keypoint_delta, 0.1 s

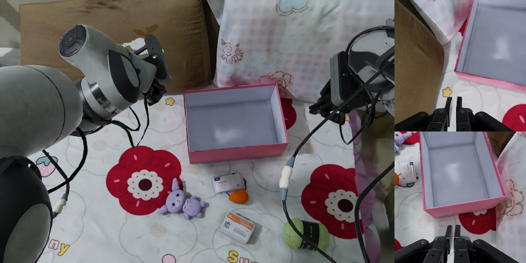R 313 779 472, -46 87 16, 10 -13 99, 8. L -102 797 547, 38 88 29, 31 17 -94, 10. Camera 990, 0 89 46, 100 0 0

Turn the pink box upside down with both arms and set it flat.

R495529536493498488484493497 L502530480531487474542489477
